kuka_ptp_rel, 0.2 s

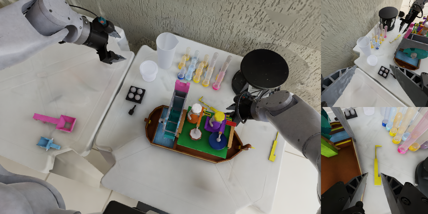R joints -19 -63 -33 -45 67 1 41, 508 -127 56, 14 53 -84, 95 -32 -4, 29. L joints -9 -16 23 -89 -53 22 -40, 498 300 289, 44 -42 -79, -81 -56 -16, 82. Camera 100 12 897, 37 13 -92, 34 -94 0

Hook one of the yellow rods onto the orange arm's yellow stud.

R: PTP_REL {A1 0.02, A2 -0.71, A3 -0.45, A4 -0.06, A5 -0.84, A6 -0.07, A7 -1.02}
R: GRIP(29.8)
L: GRIP(82.6)
